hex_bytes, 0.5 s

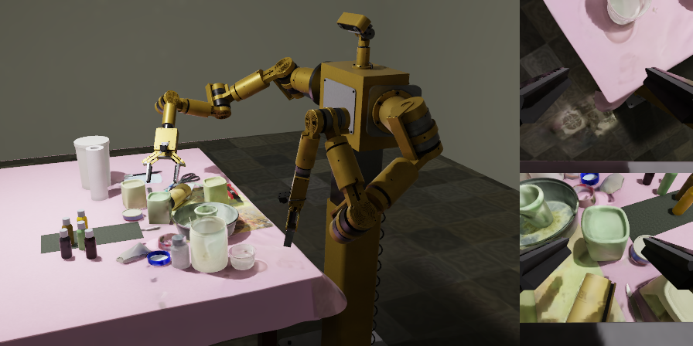R -366 738 1910, -3 71 -71, -100 -1 4, 89. L 83 722 1441, -15 97 19, 13 -17 98, 91. Camera 861, 0 34 94, 100 0 0

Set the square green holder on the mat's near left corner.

8107F9A288648197BC005800800800800800800000
